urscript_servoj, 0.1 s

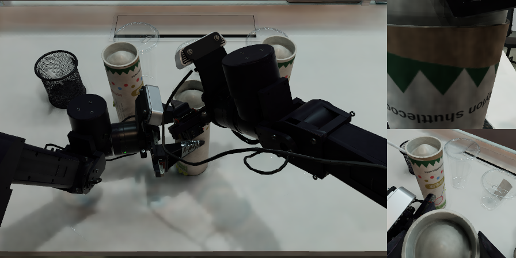R joints 37 100 80 -9 0 -1, 424 18 212, 68 53 -51, 61 -79 -1, 66. L joints -17 125 62 57 61 6, 427 18 116, 22 -98 -5, -98 -22 0, 65. Camera -4 9 702, 59 1 -81, 1 -100 -1
servoj([0.6480, 1.7532, 1.4050, -0.1651, 0.0065, -0.0157]) # right
rq_move(64) # right
servoj([-0.2992, 2.1733, 1.0849, 0.9896, 1.0615, 0.1066]) # left
rq_move(68) # left

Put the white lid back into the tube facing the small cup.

servoj([0.6503, 1.7541, 1.4030, -0.1676, 0.0177, -0.0150]) # right
rq_move(183) # right
servoj([-0.2992, 2.1733, 1.0849, 0.9896, 1.0629, 0.1078]) # left
rq_move(186) # left
